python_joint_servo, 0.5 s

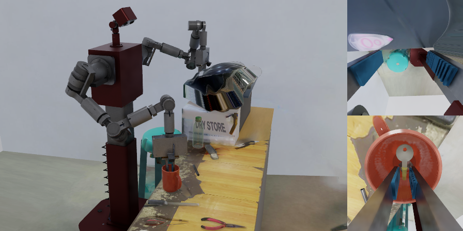R joints 150 -76 53 70 37 -114 -91, 446 -397 77, 4 -8 -100, -87 -49 0, 16. L joints -155 -62 121 -109 -79 137 -64, 360 388 312, 0 -3 -100, 0 -100 3, 74. Camera 947 -1740 862, -32 88 -34, 94 34 0
right.servo_j([2.614, -1.335, 0.918, 1.216, 0.642, -1.991, -1.589])
right.gripper.move(0.016)
left.servo_j([-2.714, -1.079, 2.120, -1.898, -1.387, 2.397, -1.121])
left.gripper.move(0.074)

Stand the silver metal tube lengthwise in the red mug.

right.servo_j([2.598, -1.335, 0.920, 1.201, 0.641, -1.962, -1.598])
right.gripper.move(0.031)
